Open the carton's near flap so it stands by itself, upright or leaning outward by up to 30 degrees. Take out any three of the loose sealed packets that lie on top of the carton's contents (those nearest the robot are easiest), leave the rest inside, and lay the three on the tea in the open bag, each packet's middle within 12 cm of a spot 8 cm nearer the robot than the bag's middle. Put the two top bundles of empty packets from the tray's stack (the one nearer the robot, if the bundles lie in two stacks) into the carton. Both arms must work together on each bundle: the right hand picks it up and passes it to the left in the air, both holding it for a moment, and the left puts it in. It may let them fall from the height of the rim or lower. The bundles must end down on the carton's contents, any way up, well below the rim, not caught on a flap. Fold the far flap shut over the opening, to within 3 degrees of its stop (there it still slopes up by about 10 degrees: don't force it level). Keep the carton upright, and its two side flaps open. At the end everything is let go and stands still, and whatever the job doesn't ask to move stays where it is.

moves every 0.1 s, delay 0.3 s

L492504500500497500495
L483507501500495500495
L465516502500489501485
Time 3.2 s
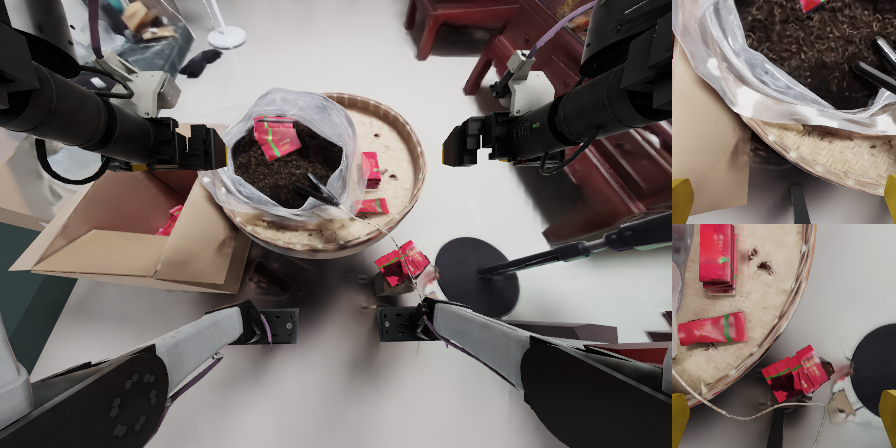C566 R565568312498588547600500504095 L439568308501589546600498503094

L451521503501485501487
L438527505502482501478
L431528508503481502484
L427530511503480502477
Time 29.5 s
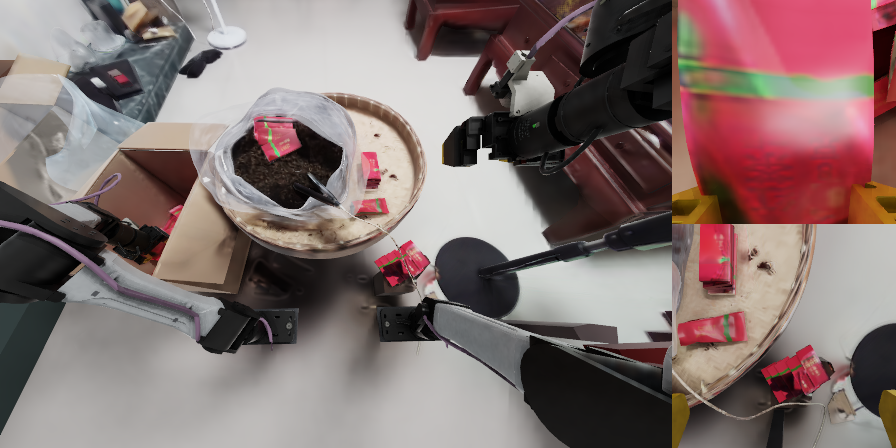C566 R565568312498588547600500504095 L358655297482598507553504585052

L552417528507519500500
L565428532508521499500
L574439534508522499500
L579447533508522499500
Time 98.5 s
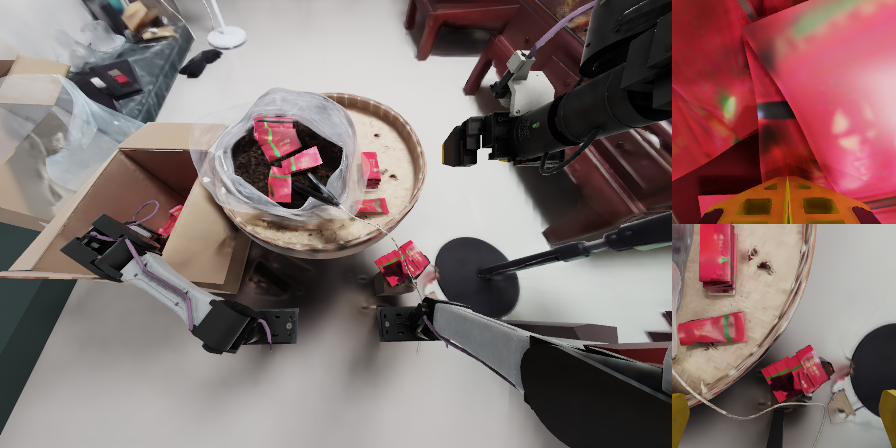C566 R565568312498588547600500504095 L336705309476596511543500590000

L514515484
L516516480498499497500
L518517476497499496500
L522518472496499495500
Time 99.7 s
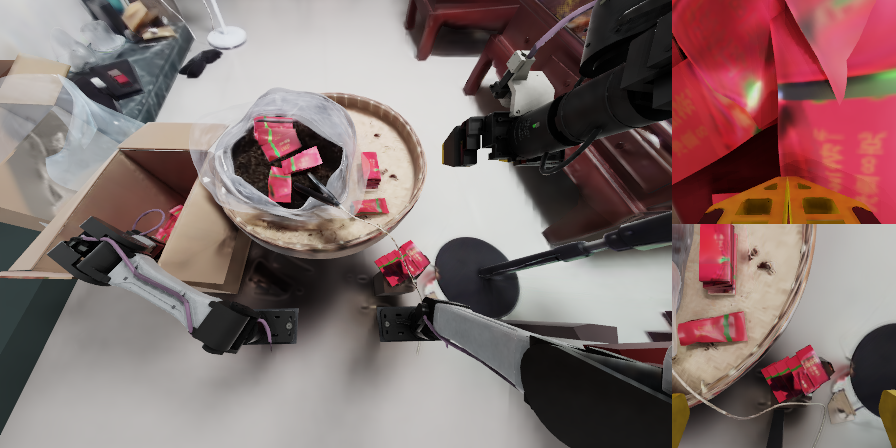C566 R565568312498588547600500504095 L337706303468593517543498590000

L512508491
L513508489498500498500
L513508489498500497500
L512508490497500496500
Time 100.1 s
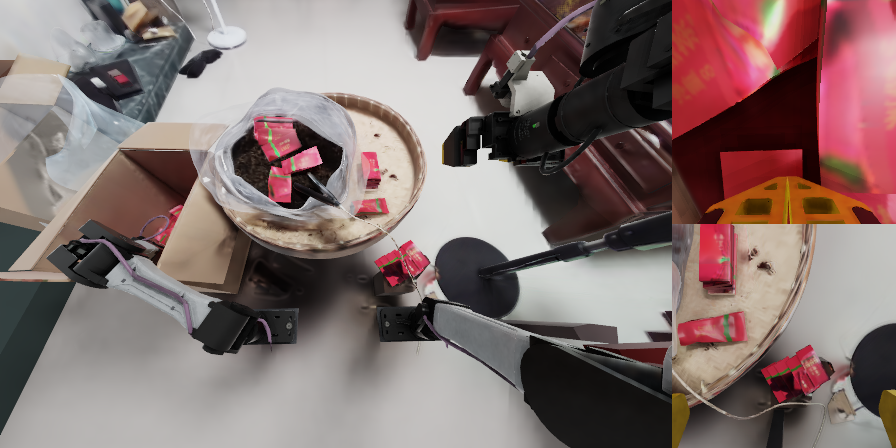C566 R565568312498588547600500504095 L343709298473595513542499591000

L512508490497500495500
L512508490496499495500
L512508490496499495500
L512508490496499495500
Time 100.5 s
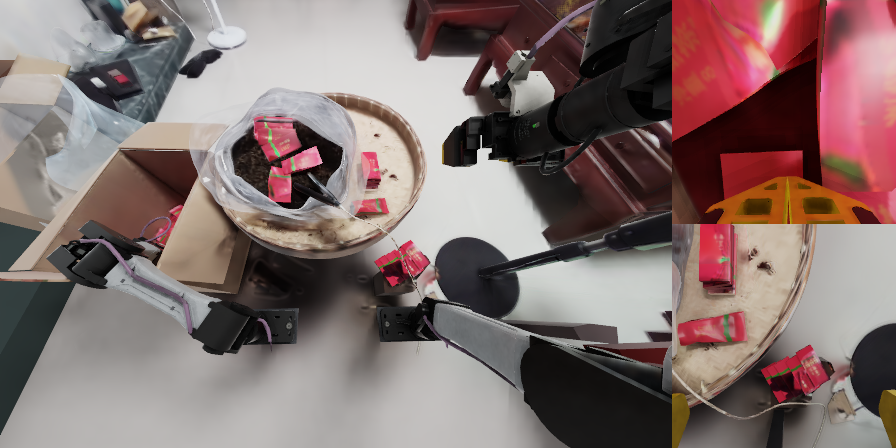C566 R565568312498588547600500504095 L343709298471595515543499590000

L512508490496499495500
L512508490497499495500
L511507491497499495500
L508492494497499495508
L504476498497499495508
L500467505497499496517
L488459519500499501513
L474456534504499507526
L466457543506498511520
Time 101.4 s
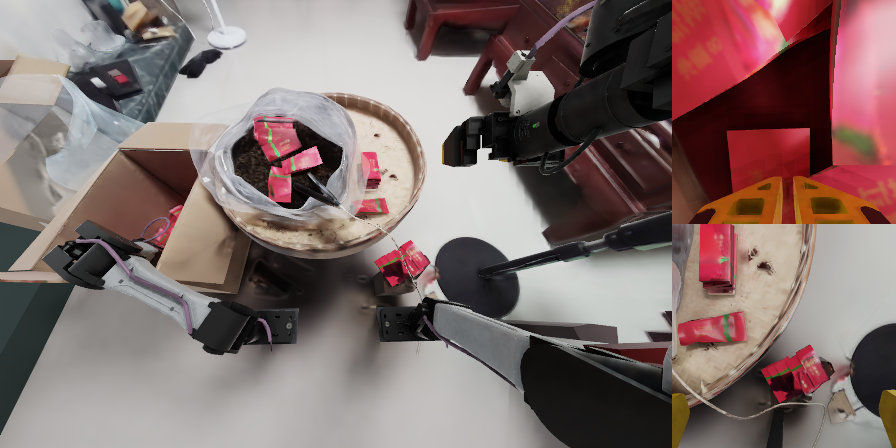C566 R565568312498588547600500504095 L347709295478597510542500591008

L464460549507498512530
L467464549507498512521
L470467544507498511511
L473471535507498510500
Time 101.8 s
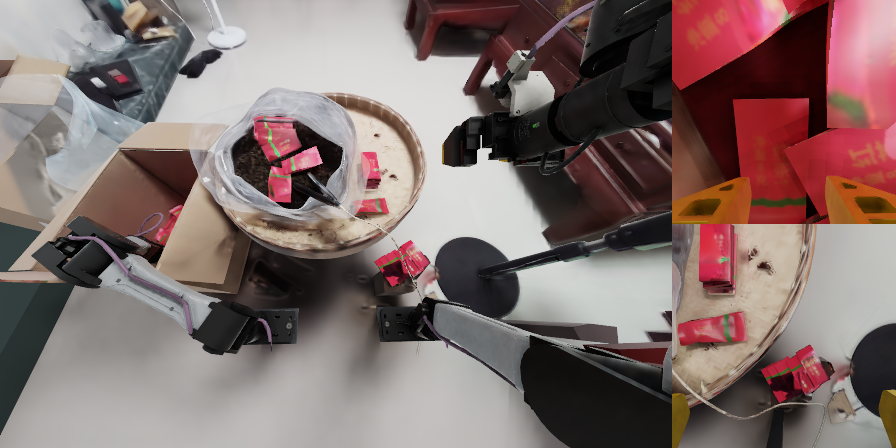C566 R565568312498588547600500504095 L347704296483598505540502591042

L475474531506498509520
L476476531506498509520
L474475533507499510511
L476477534507499510500
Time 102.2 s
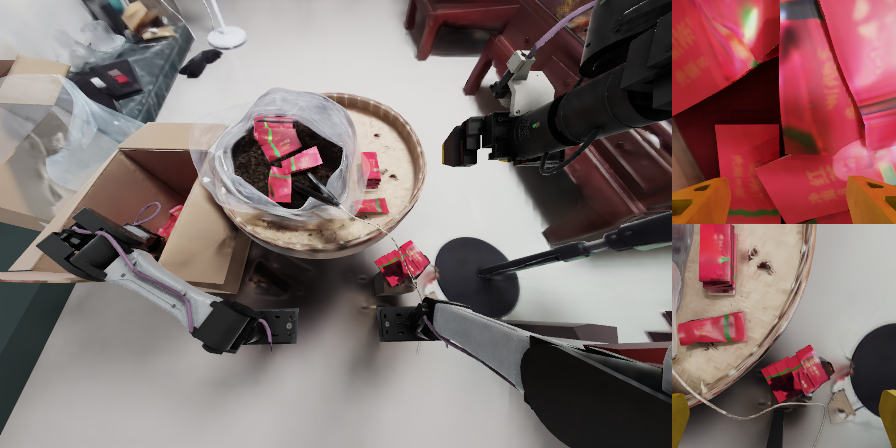C566 R565568312498588547600500504095 L345700302481598505539503592062

L479479533507499509500
L478480532507499509500
L478481531507499509500
L480483528506500509500
